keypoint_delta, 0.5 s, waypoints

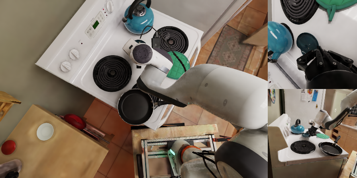R 32 706 364, -1 91 42, 4 42 -91, 7. Camera 749, 1 97 22, 100 -1 0

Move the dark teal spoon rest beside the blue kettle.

R491516508499502494497496506
